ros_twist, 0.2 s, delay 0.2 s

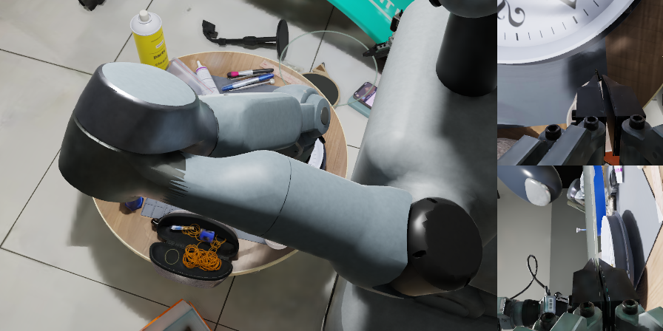R 128 -389 88, 76 64 0, 0 0 -100, 2. L 196 15 70, 1 -2 -100, -100 0 -1, 3. Camera 108 478 1016, 17 -47 -87, -94 -33 0

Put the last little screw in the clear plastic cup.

right_twist: {linear: {x: 0.000, y: 0.000, z: 0.000}, angular: {x: 0.00, y: 0.00, z: 0.00}}
right_gripper: {position: 0.000}
left_twist: {linear: {x: 0.003, y: 0.052, z: -0.019}, angular: {x: 0.06, y: 0.02, z: -0.03}}
left_gripper: {position: 0.000}
